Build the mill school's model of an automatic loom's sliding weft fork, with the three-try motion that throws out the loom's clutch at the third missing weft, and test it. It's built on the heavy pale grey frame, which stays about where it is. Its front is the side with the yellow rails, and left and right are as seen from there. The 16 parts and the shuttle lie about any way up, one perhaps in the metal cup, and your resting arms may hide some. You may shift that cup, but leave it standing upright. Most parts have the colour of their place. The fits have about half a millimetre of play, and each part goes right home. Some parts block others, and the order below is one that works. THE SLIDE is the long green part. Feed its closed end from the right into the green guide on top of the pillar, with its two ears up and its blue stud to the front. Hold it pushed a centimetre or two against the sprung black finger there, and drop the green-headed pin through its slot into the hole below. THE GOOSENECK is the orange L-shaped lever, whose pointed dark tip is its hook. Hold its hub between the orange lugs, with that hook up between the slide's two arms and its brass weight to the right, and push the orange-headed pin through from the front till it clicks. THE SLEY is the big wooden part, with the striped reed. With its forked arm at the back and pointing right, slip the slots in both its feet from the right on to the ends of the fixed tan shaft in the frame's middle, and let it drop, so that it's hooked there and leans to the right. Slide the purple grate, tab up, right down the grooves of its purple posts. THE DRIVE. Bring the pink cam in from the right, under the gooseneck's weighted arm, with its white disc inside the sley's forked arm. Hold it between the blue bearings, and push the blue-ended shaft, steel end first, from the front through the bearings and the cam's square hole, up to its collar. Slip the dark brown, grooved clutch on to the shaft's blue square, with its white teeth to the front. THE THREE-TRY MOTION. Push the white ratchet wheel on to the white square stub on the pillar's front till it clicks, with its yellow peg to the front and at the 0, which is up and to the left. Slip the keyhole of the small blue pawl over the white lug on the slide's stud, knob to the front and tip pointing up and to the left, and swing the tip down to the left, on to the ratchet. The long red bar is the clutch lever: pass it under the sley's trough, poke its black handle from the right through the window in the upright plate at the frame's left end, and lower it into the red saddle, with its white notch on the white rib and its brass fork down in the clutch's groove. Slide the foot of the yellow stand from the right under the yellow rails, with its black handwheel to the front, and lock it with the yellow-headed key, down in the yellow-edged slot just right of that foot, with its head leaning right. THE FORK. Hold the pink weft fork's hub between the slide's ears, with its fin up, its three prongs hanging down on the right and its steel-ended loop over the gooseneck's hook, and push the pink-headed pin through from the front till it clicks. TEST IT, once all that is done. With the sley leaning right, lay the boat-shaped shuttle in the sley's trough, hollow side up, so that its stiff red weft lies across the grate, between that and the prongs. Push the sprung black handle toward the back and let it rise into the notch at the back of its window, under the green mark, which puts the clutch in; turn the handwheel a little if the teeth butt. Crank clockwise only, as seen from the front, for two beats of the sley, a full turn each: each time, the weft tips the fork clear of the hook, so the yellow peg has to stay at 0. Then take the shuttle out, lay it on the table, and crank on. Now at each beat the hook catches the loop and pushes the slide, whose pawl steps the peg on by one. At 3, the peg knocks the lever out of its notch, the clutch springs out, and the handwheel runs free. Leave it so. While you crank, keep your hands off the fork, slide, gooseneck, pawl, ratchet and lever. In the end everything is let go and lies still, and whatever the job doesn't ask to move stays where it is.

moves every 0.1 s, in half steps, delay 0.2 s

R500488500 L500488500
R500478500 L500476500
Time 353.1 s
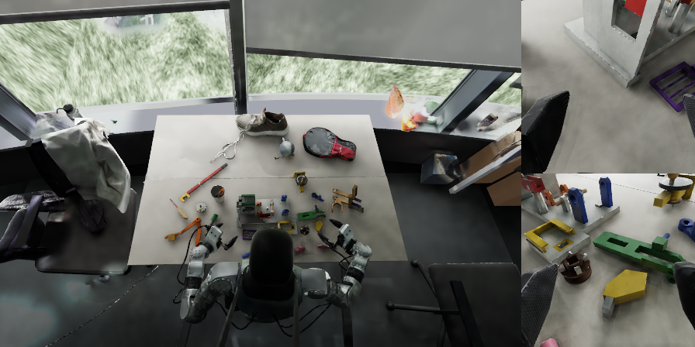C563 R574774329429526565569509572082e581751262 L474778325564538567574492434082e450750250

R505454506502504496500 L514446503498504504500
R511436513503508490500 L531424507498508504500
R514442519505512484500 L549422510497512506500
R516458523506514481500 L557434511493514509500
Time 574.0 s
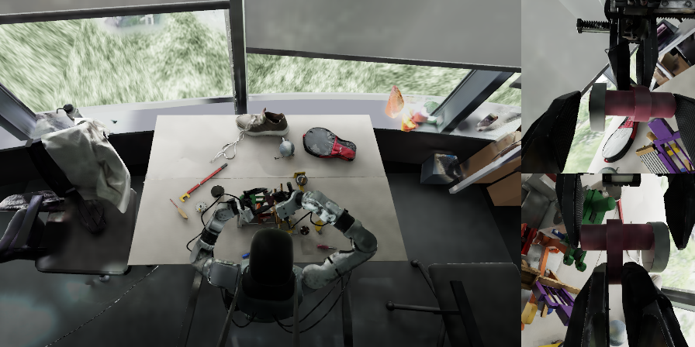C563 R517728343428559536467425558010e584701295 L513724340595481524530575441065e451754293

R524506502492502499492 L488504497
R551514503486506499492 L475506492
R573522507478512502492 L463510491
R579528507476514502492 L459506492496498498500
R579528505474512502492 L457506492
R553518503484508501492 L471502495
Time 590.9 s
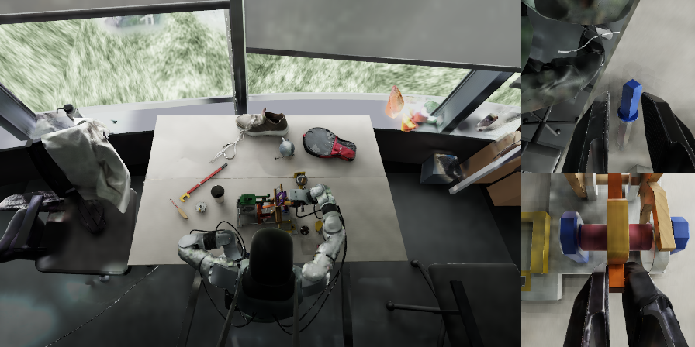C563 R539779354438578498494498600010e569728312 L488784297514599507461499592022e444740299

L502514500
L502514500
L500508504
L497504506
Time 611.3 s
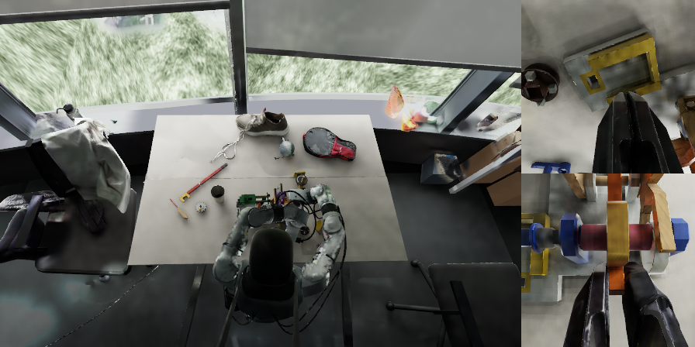C563 R538779354438578497494498600010e568728312 L536775328486598511406483529000e500714318

R502500500499508508492 L497500512
R502500500509510507492 L495500512
R500502500511500505492 L495502511
R498504500510492499492 L497502508
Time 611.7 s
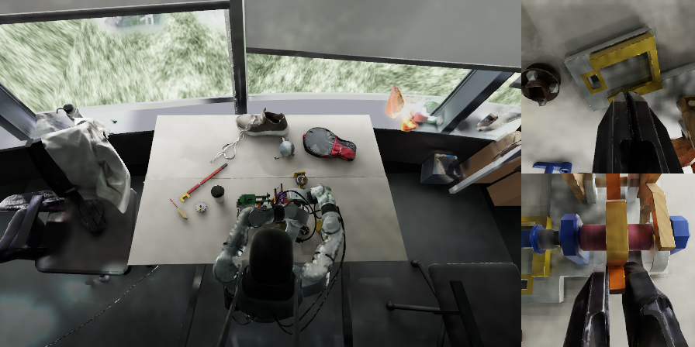C563 R539779354435576499497498600010e568729312 L536775329486598512406483528000e501714318

R498502502501488494492 L497500508
R498502502493488491492 L497500508
R500500500489498489492 L499500506
R504496500491508489492 L500500504
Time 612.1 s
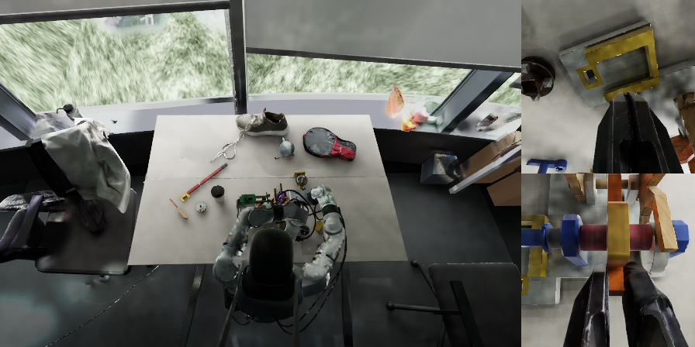C563 R538779354437577497492498600010e569728312 L535776330485598513405482527000e500714318

R497498494497510492492
R502498498507512493492
R500498500512502499492
R500500500510492501492
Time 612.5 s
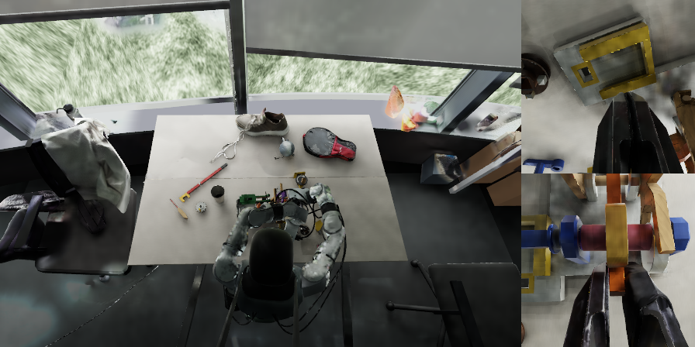C563 R538778354440580500497498600010e569727312 L535776331484598512406482527000e500714318

R502502504503490506492
R500504502495490509492
R500502502494498505492
R502500502498506502492
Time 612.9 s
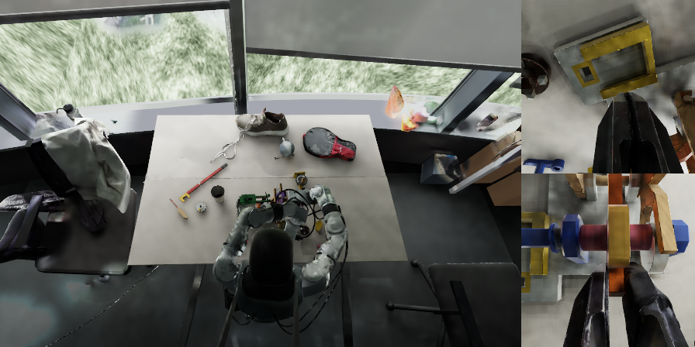C563 R538778354438579498493497600010e570726311 L535776331485598513405482526000e500714318

hold
hold
hold
hold
